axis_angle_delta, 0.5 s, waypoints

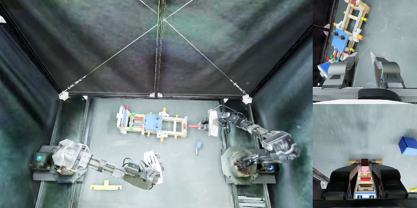R 212 -258 65, 4 51 -86, -100 9 0, 13. L 1 -14 197, 59 -19 -78, -79 -32 -52, 24. Camera -215 28 1236, 44 -2 -90, 1 -100 3

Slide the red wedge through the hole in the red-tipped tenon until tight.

right position: -0.1 1.4 -0.6; rotation: -0.72 0.29 0.63 0.7; gripper: 0.0
left position: 0.0 -0.1 0.0; rotation: -0.32 -0.92 -0.21 0.2; gripper: 2.5
